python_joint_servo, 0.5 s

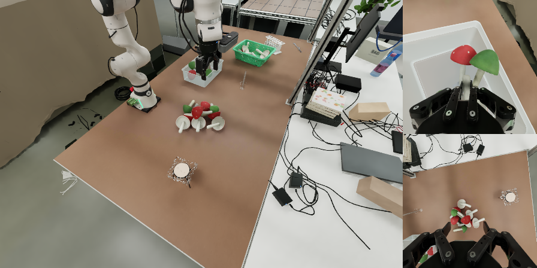R joints -12 0 6 -95 1 98 3, 566 -574 456, 5 2 -100, -15 -99 -3, 88. L joints -55 21 -9 -127 -37 142 83, 180 6 70, -35 -21 -91, -86 47 22, 20. Camera 851 -1144 874, -31 51 -80, 87 48 -2
right.servo_j([-0.206, 0.001, 0.104, -1.665, 0.025, 1.703, 0.052])
right.gripper.move(0.088)
left.servo_j([-0.967, 0.366, -0.160, -2.217, -0.650, 2.479, 1.452])
left.gripper.move(0.020)

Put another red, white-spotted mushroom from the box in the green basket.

left.servo_j([-0.970, 0.152, -0.119, -2.200, -0.546, 2.255, 1.312])
left.gripper.move(0.000)
